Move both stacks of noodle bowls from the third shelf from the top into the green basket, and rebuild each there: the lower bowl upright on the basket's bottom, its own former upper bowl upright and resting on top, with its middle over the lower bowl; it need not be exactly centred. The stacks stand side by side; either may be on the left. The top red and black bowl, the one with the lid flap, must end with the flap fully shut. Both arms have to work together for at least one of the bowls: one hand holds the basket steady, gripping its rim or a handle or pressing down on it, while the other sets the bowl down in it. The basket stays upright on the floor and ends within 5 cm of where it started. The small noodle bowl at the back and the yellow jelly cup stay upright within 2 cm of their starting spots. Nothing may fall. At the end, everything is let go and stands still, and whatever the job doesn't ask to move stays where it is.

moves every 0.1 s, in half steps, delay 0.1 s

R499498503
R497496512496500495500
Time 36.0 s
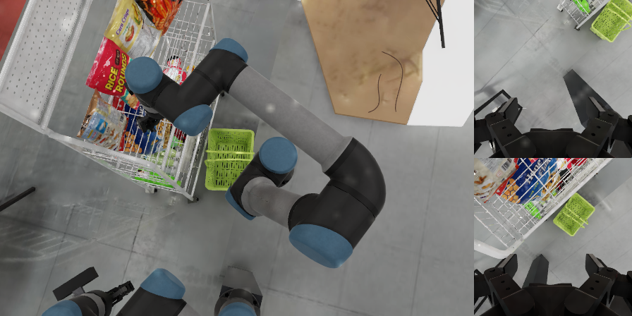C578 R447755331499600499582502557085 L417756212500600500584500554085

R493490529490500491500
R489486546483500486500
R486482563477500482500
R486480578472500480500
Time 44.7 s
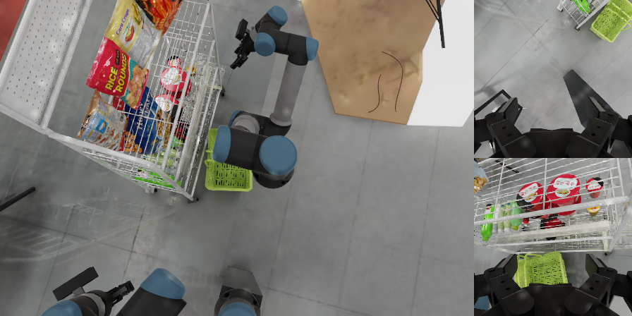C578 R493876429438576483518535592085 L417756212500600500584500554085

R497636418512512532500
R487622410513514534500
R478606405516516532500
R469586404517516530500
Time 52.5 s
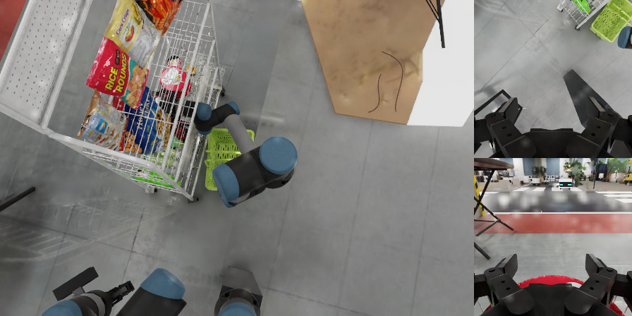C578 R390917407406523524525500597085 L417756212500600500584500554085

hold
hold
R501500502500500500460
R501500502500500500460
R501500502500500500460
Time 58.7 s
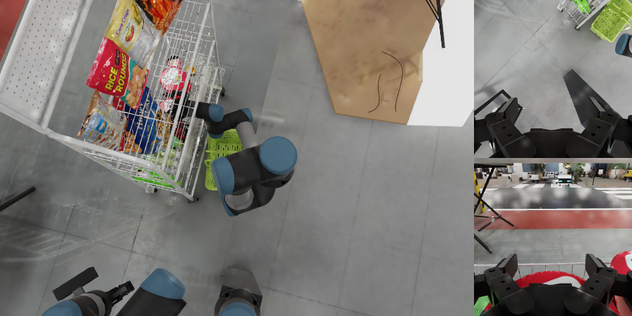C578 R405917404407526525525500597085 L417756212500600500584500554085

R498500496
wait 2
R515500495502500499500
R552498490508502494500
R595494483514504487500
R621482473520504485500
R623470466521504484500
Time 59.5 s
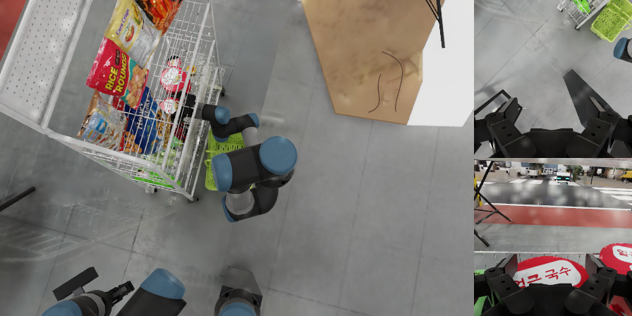C578 R419916402409530528527491596085 L417756212500600500584500554085

R603464466519504488500
R568470475512504493500
R530484489506502498500
R508496499
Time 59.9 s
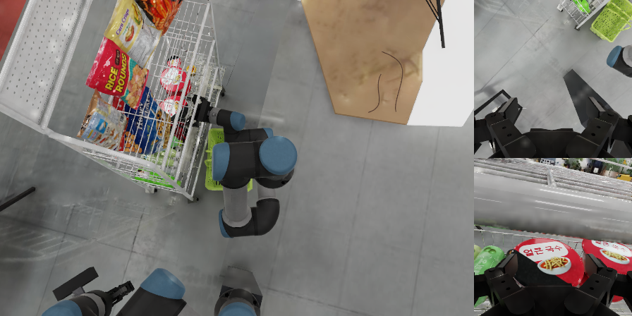C578 R433910397411532533528481594085 L417756212500600500584500554085

hold
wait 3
R503502501504498498500
R503504501507496497500
R504506500513494494500
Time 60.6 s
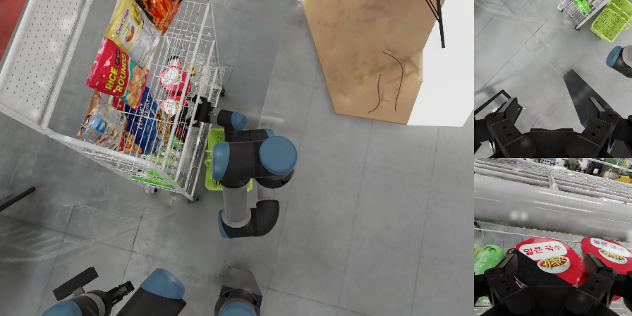C578 R433911397411532532526478594085 L417756212500600500584500554085

R506508499516494491500
R508512499519492489500
R510514498521490489500
R513514499526488489500
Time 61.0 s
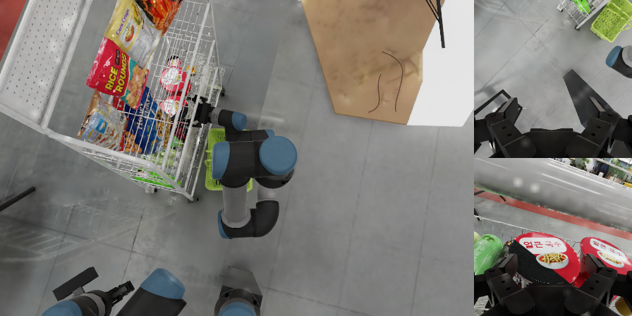C578 R435912397411534532520466592085 L417756212500600500584500554085

R513516499528486488500
R512516497529486487500
R511518495531484486500
R513518494533484486500
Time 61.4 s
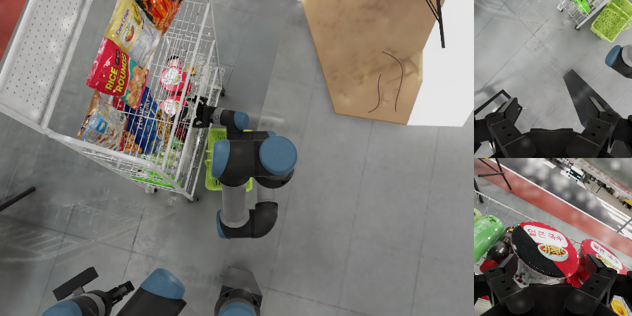C578 R437916396411535530507446584085 L417756212500600500584500554085

R514516496535482485500
R515516495536484487500
R515516495537482486500
R515518494537482486500
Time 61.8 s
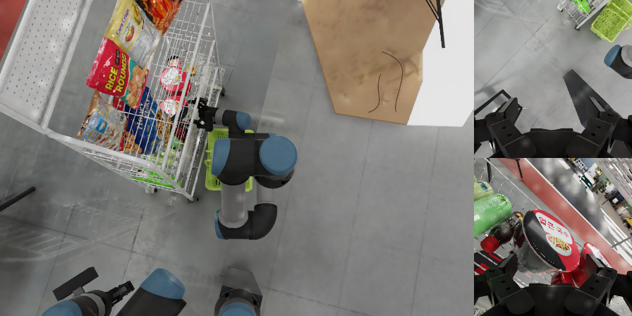C578 R439919396411536529495431572085 L417756212500600500584500554085

R512516493537482486500
R512516493536482489500
R512514493535482489500
R512514493535482489500
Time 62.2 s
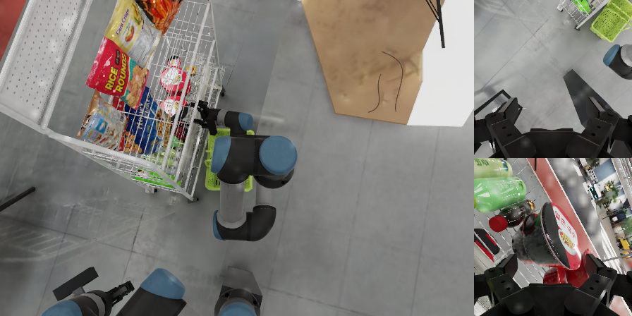C578 R442922395411537527481417552085 L417756212500600500584500554085

R512512493535484489500
R510512493533484490500
R510510493529486492500
R508508494527486492500
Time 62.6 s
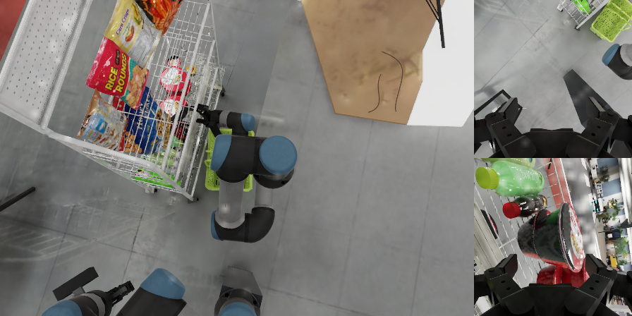C578 R443924394411538525471410531085 L417756212500600500584500554085

R508508494525488493500
R507506495524488494500
R505504496518492496500
R505504496514492498500
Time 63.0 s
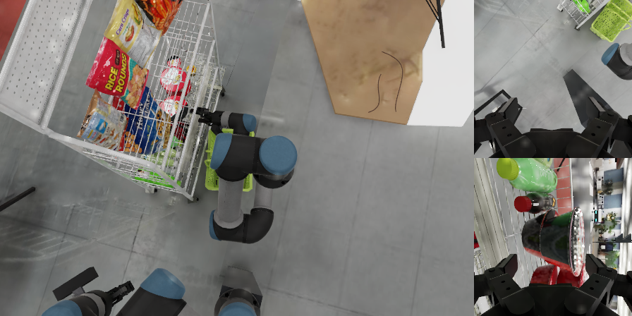C578 R445926393410537524465407515085 L417756212500600500584500554085

R503504497510496498500
R503502497508496499500
hold
hold
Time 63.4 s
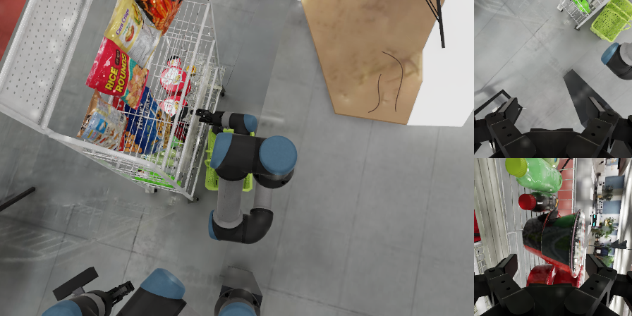C578 R445926393410537524464407509085 L417756212500600500584500554085

hold
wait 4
R493504503
R475512513498498496500
R451520523497498493500
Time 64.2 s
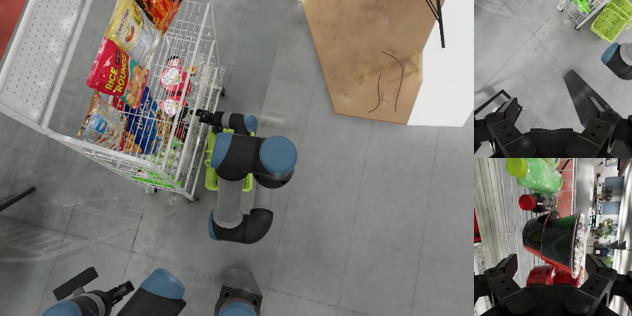C578 R444927393410537524464407509085 L417756212500600500584500554085

R427520532497498493500
R413512531
R415504526
R439498516501500502500
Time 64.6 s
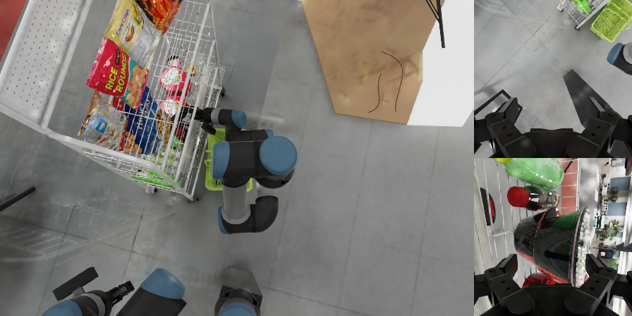C578 R430929398411540523461408510085 L417756212500600500584500554085

R468500507
R490502502
hold
hold
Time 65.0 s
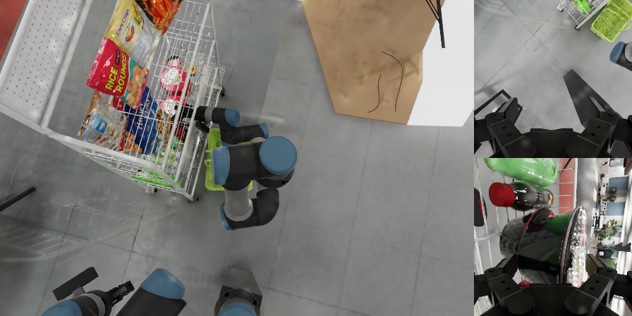C578 R426929399411539523462408510085 L417756212500600500584500554085

hold
R498502501500500500473
R498502501500500500473
R500500500500500500476
R500500500500500500489
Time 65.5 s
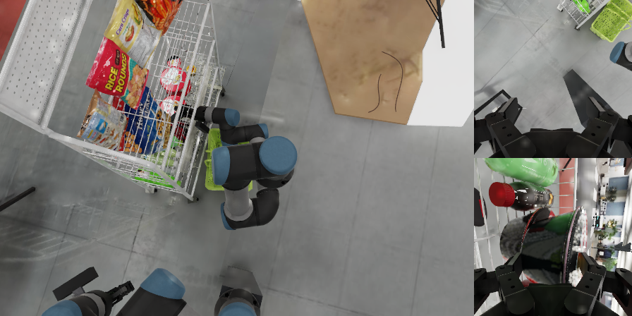C578 R426929399411539523462408510068 L417756212500600500584500554085

R500500500500500500490
R498500501500500500490
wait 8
R500488500
R500478500
R515468495
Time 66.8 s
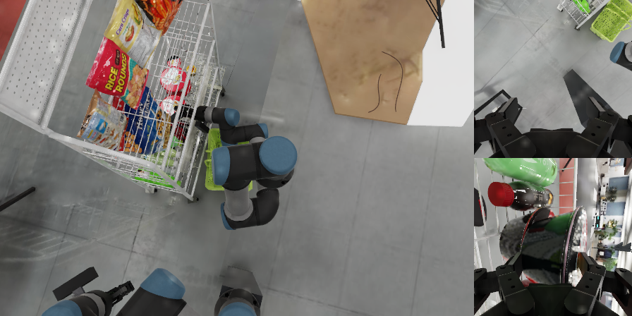C578 R426927400411539523462408510068 L417756212500600500584500554085

R531466491
R527476492
R512488497
hold
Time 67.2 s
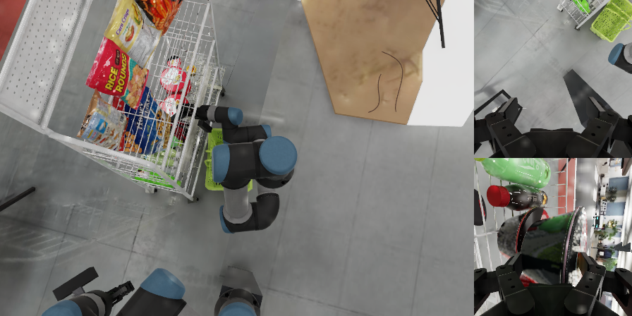C578 R430924399411539523462408510068 L417756212500600500584500554085

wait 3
R507498501
R524494511501504497490
R552486523503508492490
R581478535504512489490
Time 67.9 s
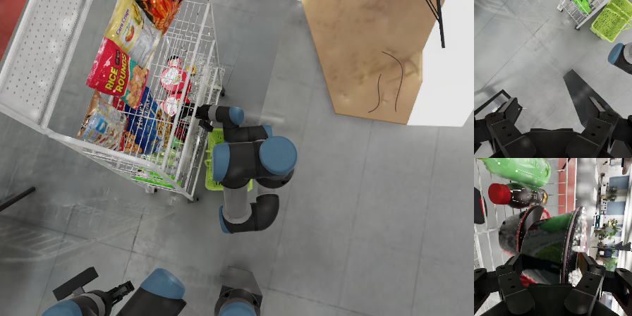C578 R434922400412541525460409510068 L417756212500600500584500554085

R601470537505514487490
R615464535505516487490
R622456525504518485490
R625450517503518488490
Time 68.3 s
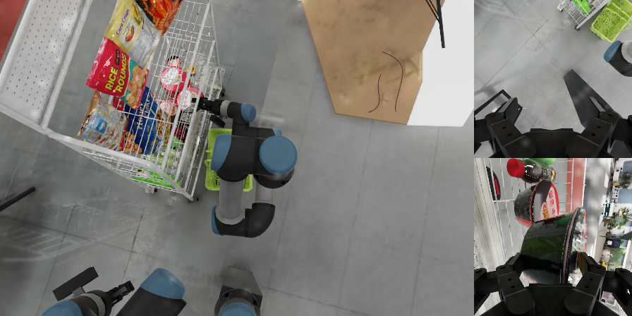C578 R454916407419547535454412512068 L417756212500600500584500554085

R621444506503518488490
R612442497502516488490
R597442488502514490490
R581444485501512493490
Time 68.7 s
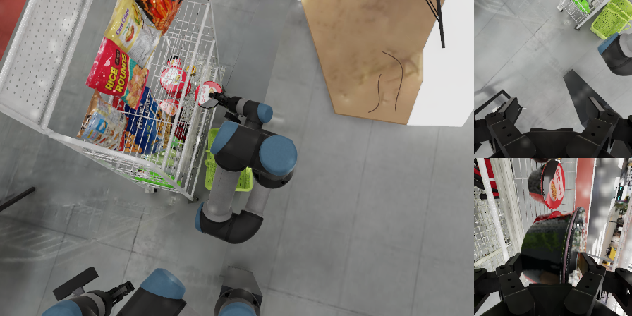C578 R474905407427552543449415516068 L417756212500600500584500554085

R563450484502510495490
R546460485502508495490
R528476490
R511490495
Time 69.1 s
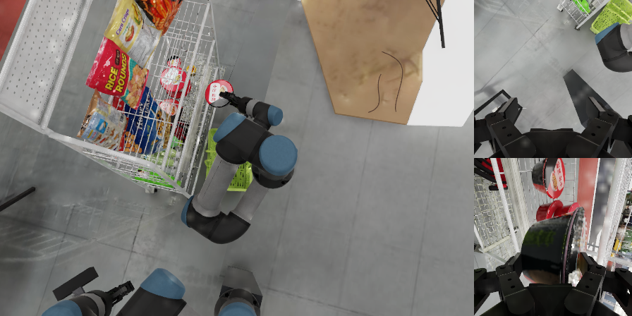C578 R484897404431554548448417517068 L417756212500600500584500554085

hold
hold
hold
hold
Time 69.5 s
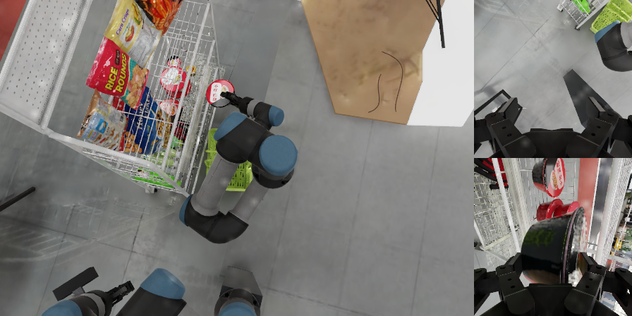C578 R484897404431554548448417517068 L417756212500600500584500554085

R501488506499500503490
R503452523498502510490
R503404542499502518490
R500366550500502524490
R494352546498500525490
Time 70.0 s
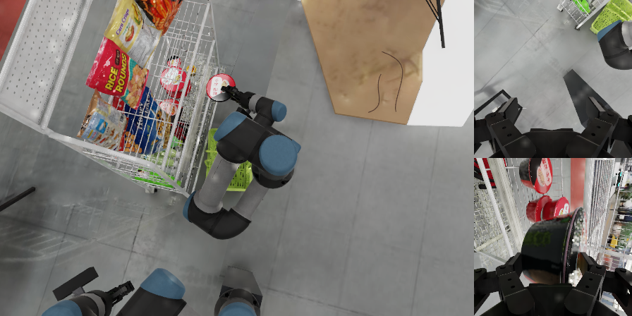C578 R484880411425546548458411519068 L417756212500600500584500554085

R490366533497500523490
R491408519500500515490
R495456509501500506490
R499488503
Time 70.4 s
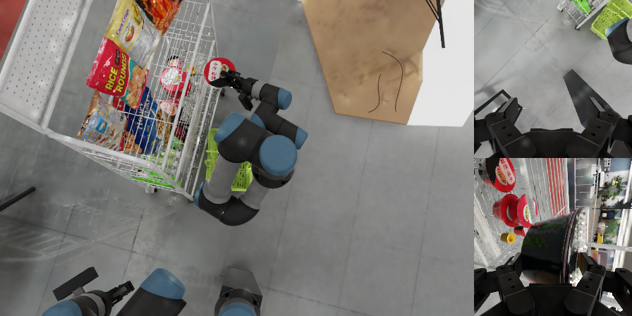C578 R483865414422540548466408520068 L417756212500600500584500554085

hold
hold
hold
R497500503
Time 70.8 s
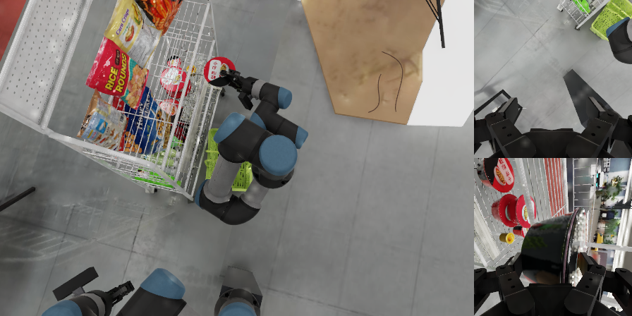C578 R483865414422540548465408520068 L417756212500600500584500554085

R491510510499498498490
R483522521497498497490
R472532532496496495490
R462538538495496493490
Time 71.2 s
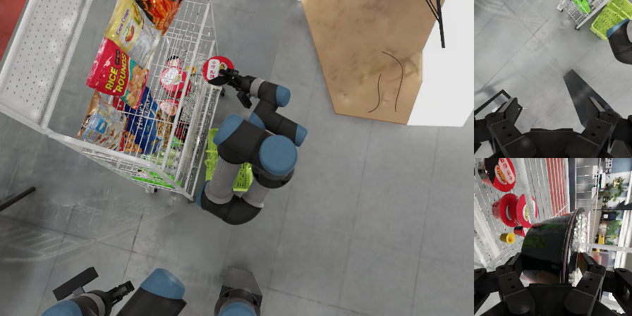C578 R480869418422543546463410521068 L417756212500600500584500554085

R452538545495496493490
R444538546496498495490
R437532547
R437528541
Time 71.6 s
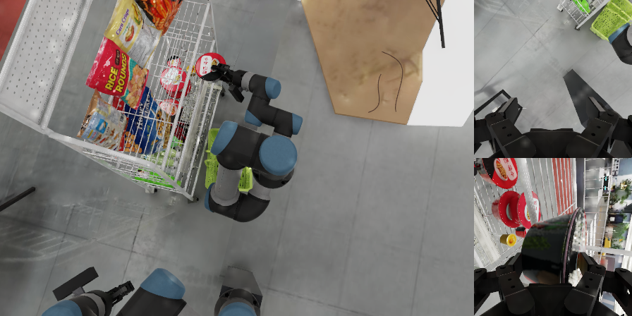C578 R471874425423546544460411522068 L417756212500600500584500554085

R441520534
R452516525
R468510516
R485506506
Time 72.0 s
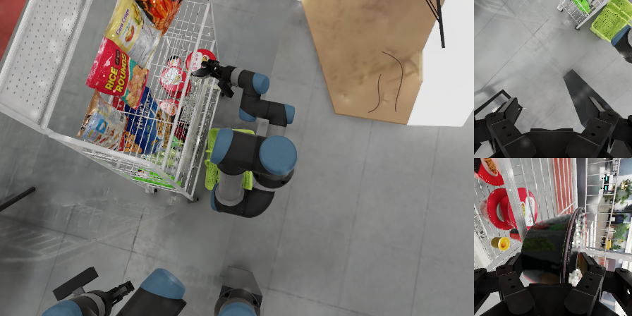C578 R461877430423545544460411522068 L417756212500600500584500554085

R494504502
hold
hold
hold
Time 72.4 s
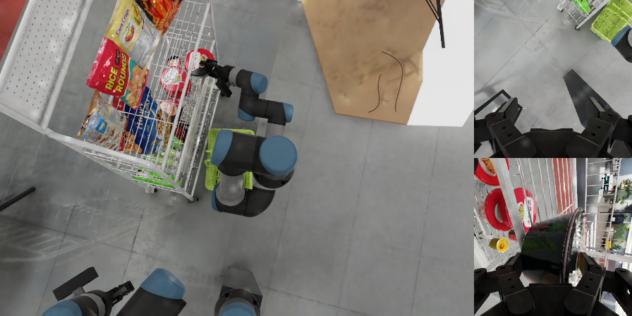C578 R461877430423546544460411522068 L417756212500600500584500554085

hold
R501502502500500500517
R501500502500500500517
R500500500500500500517
R500500500500500500506
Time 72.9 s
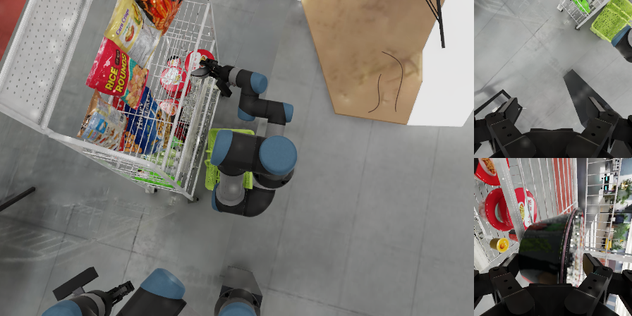C578 R461877431423546544460411522085 L417756212500600500584500554085

hold
hold
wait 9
R511500495
R535502485
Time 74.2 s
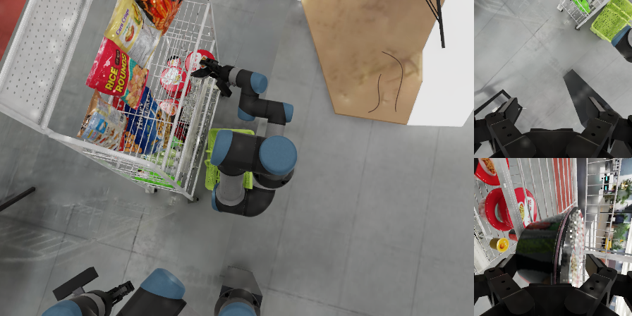C578 R462877430423546544460411522085 L417756212500600500584500554085

R563498468
R579492455
R578484449502500504500
R564480452504502505500
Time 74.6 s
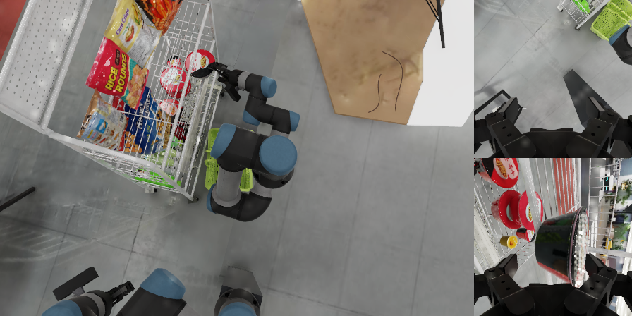C578 R475876422422545544461411522085 L417756212500600500584500554085

R541482469504502505500
R518488486
R506494498
hold
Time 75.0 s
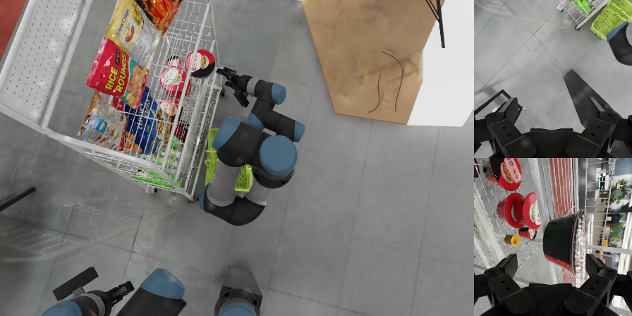C578 R479875419422543545462410521085 L417756212500600500584500554085

hold
hold
R498514494499500498500
R485558480498496494500
R470610461497492488500
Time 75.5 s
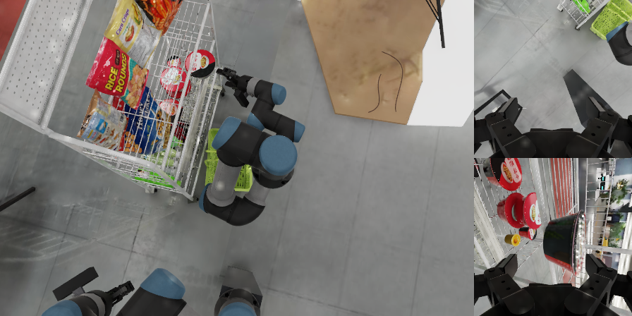C578 R478877418422544544461410521085 L417756212500600500584500554085

R457642442496490486500
R458636433496490486500
R468600446496494491500
R484550472498496494500
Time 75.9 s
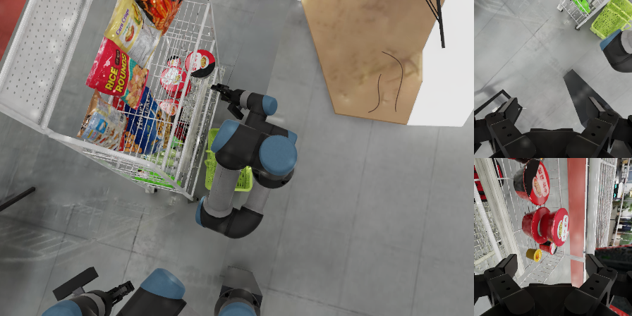C578 R471900408424551539453414520085 L417756212500600500584500554085

R494516492
R499504498
hold
hold
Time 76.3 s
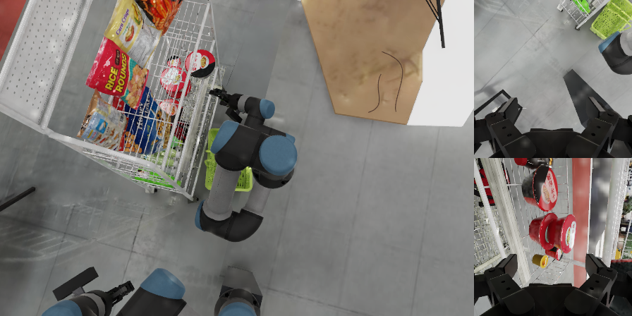C578 R471902407424552538452415521085 L417756212500600500584500554085

R489516496500498500500
R462554488498492501500
R426602475499482503500
R399636459497476503500
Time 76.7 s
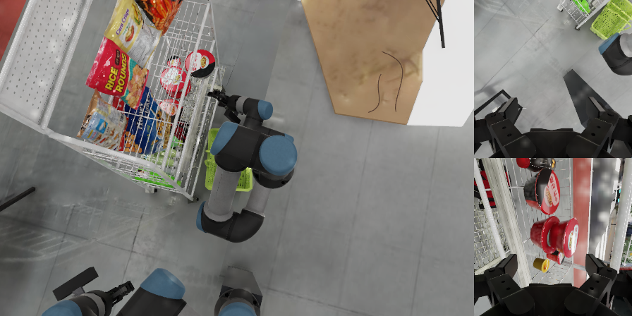C578 R465911405422552534452414519085 L417756212500600500584500554085

R390644443498474505500
R400626436497478503500
R433586451499484503500
R470540476498492501500
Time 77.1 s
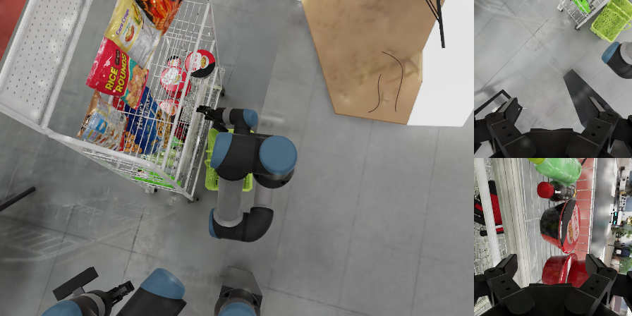C578 R447934395416550522451414513085 L417756212500600500584500554085

R493510494
hold
hold
hold
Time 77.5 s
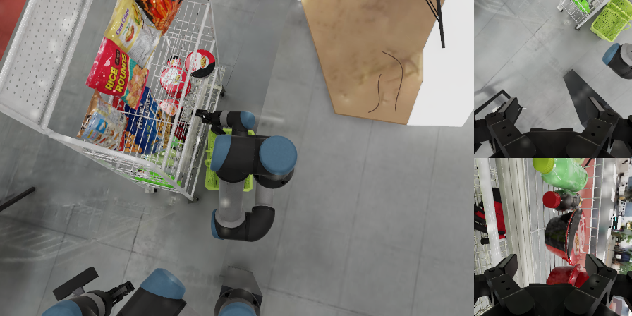C578 R446935394416550521451414513085 L417756212500600500584500554085

R498500501502500499460
R498500501502500499460
R498500501500500500460
R500500500500500500460
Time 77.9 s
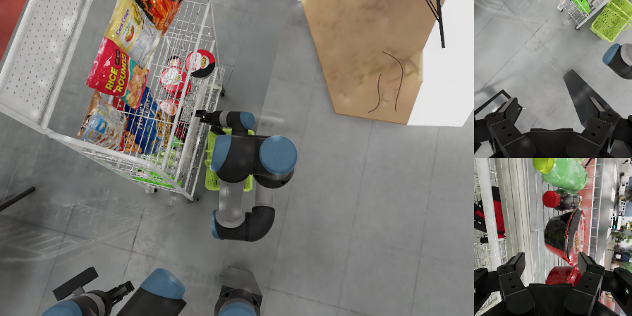C578 R446935394416550521451414513045 L417756212500600500584500554085

R500500500500500500468
R500500500500500500478
R500500500500500500493
hold
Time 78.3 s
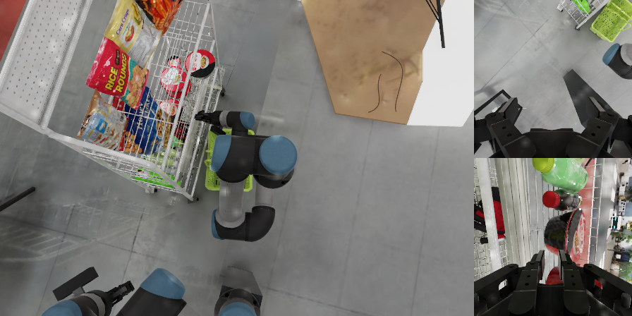C578 R446935394416550521451414513018 L417756212500600500584500554085

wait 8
R493508503
R483516505
R476524506
R476524506
